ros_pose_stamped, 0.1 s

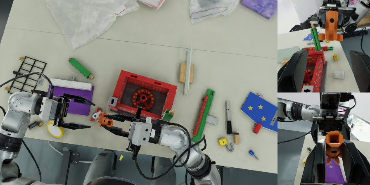R 202 74 237, 6 100 4, 97 -7 22, 18. L 212 128 217, -1 -100 -5, -98 2 -19, 52. Camera 141 -16 837, 24 4 -97, 17 -98 0
right_pose: {position: {x: 0.2016, y: 0.0737, z: 0.2371}, orientation: {x: -0.450, y: -0.528, z: -0.575, w: 0.433}}
right_gripper: {position: 0.0178}
left_pose: {position: {x: 0.2117, y: 0.1277, z: 0.2166}, orientation: {x: 0.458, y: -0.562, z: 0.527, w: 0.443}}
left_gripper: {position: 0.0520}

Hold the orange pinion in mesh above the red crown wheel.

right_pose: {position: {x: 0.2013, y: 0.0740, z: 0.2370}, orientation: {x: -0.449, y: -0.528, z: -0.575, w: 0.435}}
right_gripper: {position: 0.0000}
left_pose: {position: {x: 0.2103, y: 0.1181, z: 0.2181}, orientation: {x: 0.438, y: -0.577, z: 0.521, w: 0.452}}
left_gripper: {position: 0.0512}
